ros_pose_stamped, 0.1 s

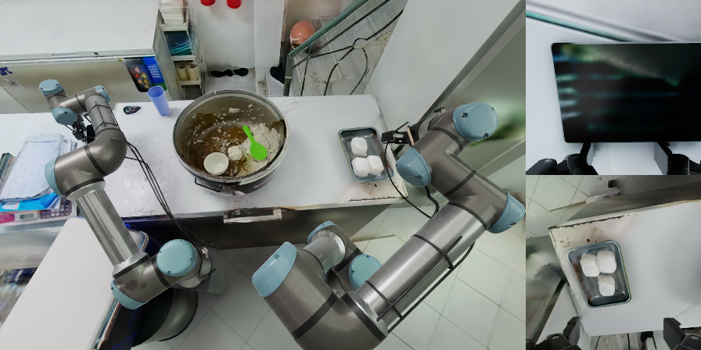R 372 -366 431, 47 -1 -88, 1 100 0, 87. L 583 982 8, -5 11 -99, -92 -40 1, 67. Camera -141 33 1090, 47 2 -88, 8 -100 2
right_pose: {position: {x: 0.3718, y: -0.3656, z: 0.4311}, orientation: {x: 0.004, y: 0.970, z: -0.004, w: 0.244}}
right_gripper: {position: 0.0873}
left_pose: {position: {x: 0.5834, y: 0.9819, z: 0.0075}, orientation: {x: -0.835, y: 0.547, z: 0.053, w: 0.032}}
left_gripper: {position: 0.0670}

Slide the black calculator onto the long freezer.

right_gripper: {position: 0.0874}
left_pose: {position: {x: 0.5931, y: 0.9633, z: 0.0115}, orientation: {x: -0.826, y: 0.561, z: 0.047, w: 0.032}}
left_gripper: {position: 0.0659}
